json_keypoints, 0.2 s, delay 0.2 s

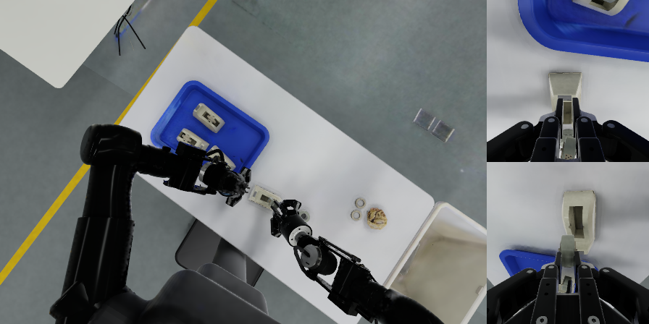R 270 -7 131, 15 45 -88, -98 -3 -18, 18. L 260 107 108, 4 -34 -94, 99 13 0, 12. Camera 306 148 1003, 3 2 -100, 56 -83 0
{"right": {"points": [252.6, -60.8, 237.1, 289.0, -6.6, 134.6, 251.7, -7.6, 127.9]}, "left": {"points": [255.1, 148.5, 220.8, 275.9, 109.6, 108.1, 243.8, 105.4, 108.2]}}

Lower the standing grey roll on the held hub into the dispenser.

{"right": {"points": [248.4, -60.5, 228.1, 273.0, -6.5, 123.3, 253.5, -8.4, 119.7]}, "left": {"points": [255.5, 148.5, 221.5, 275.5, 110.3, 108.4, 244.4, 106.4, 108.5]}}
